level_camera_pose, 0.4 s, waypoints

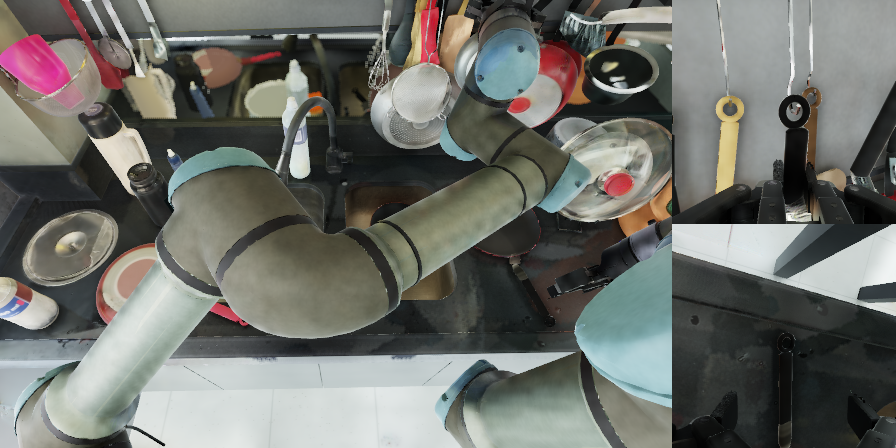R 470 669 280, -26 96 3, -94 -25 -23, 88. L 315 319 707, 31 16 94, 94 6 -32, 18. Camera 922, 0 83 55, 100 0 0
R618667320474596503406475477088 L579580427531516594594506468018

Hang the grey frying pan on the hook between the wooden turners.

R617667320 L579581427531516594595506468000
